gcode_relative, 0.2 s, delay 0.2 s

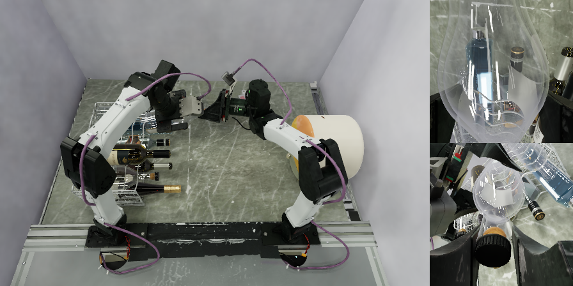R 345 10 253, 19 98 -6, 75 -19 -63, 31. L 350 126 211, 27 -28 -92, -96 -7 -27, 82. Camera -189 1 931, 52 -4 -85, -1 -100 4

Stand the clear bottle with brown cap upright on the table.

T1 G91 G1 X1.8 Y-14.4 Z20.5 A-2.2 B-2.7 C-1.8 S0.0
T2 G91 G1 X-0.2 Y-18.9 Z6.3 A-5.8 B-0.4 C0.3 S40.7
